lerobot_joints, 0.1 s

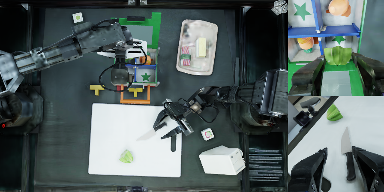R joints -13 20 56 -56 -63 33, -86 -84 42, -61 73 -32, 79 51 -34, 44. L joints 23 22 -10 1 77 113, 195 41 120, 1 -2 -100, 2 100 -2, 43. Camera -4 -6 856, 7 -2 -100, 0 -100 2
{"right_j1.pos": -12.7, "right_j2.pos": 20.0, "right_j3.pos": 55.6, "right_j4.pos": -56.0, "right_j5.pos": -63.4, "right_j6.pos": 32.9, "right_grip.pos": 71, "left_j1.pos": 23.5, "left_j2.pos": 21.9, "left_j3.pos": -10.1, "left_j4.pos": 1.1, "left_j5.pos": 76.5, "left_j6.pos": 112.9, "left_grip.pos": 70}

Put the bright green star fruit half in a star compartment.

{"right_j1.pos": -9.1, "right_j2.pos": 7.4, "right_j3.pos": 55.5, "right_j4.pos": -56.7, "right_j5.pos": -51.8, "right_j6.pos": 42.5, "right_grip.pos": 72, "left_j1.pos": 23.6, "left_j2.pos": 22.8, "left_j3.pos": -9.4, "left_j4.pos": 1.2, "left_j5.pos": 76.4, "left_j6.pos": 113.0, "left_grip.pos": 52}
